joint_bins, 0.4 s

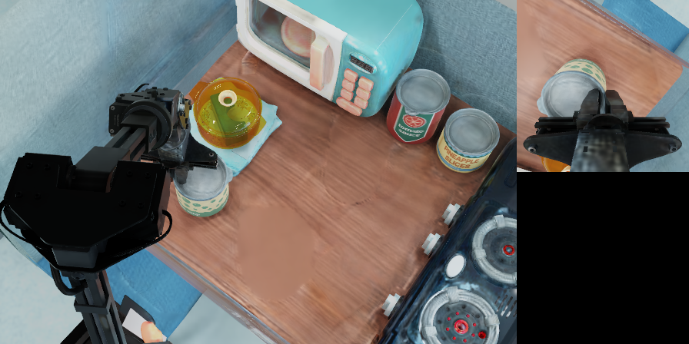R joints 35 10 34 2 42 1, 228 164 71, 1 1 -100, -54 84 1, 8. Camera 7 -158 900, 31 27 -91, 65 -76 0

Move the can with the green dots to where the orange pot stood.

129 134 129 128 120 129 0
